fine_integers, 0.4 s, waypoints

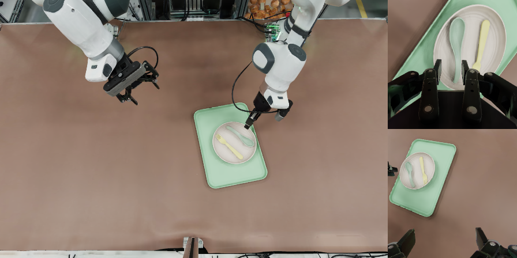R 480 -147 307, 17 37 -92, 53 -82 -23, 86. L 505 250 91, 35 -25 -90, 71 -56 43, 32. Camera 828 27 937, -34 -2 -94, 0 100 -2
47988,-14667,30658,-26983,-7393,-3764,8560,50512,25013,9103,24583,11946,2946,3159

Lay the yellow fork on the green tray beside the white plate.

47988,-14679,30670,-26984,-7391,-3773,8560,57180,18352,14147,28327,12224,509,3129
